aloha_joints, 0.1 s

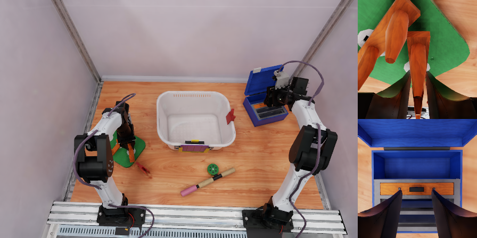R joints -14 120 97 -22 -22 -21, 541 -383 110, 72 21 -67, 28 -96 0, 44. L joints 2 106 71 -54 1 -12, 299 309 39, 2 -1 -100, 25 -97 2, 22. Camera -89 48 970, 51 3 -86, 3 -100 -1
[0.037, 1.844, 1.246, -0.948, 0.012, -0.214, 0.26, -0.243, 2.098, 1.693, -0.388, -0.384, -0.366, 0.52]

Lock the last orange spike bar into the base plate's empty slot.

[0.031, 1.810, 1.216, -0.960, -0.006, -0.228, 0.00, -0.243, 2.098, 1.693, -0.388, -0.384, -0.366, 0.52]
